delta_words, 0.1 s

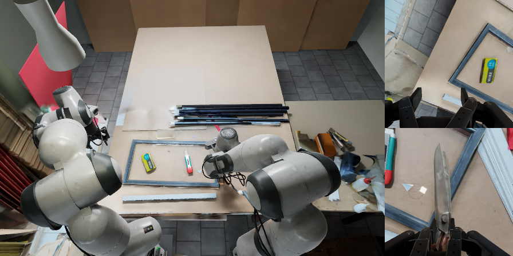R 124 1118 481, -1 100 0, 92 1 39, 26. L -482 955 528, 8 98 -16, 90 0 44, 69. Camera 1205, -2 83 55, 100 2 0

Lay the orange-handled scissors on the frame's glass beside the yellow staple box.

R left 62 away 16 ccw 5 close 26 L close 1
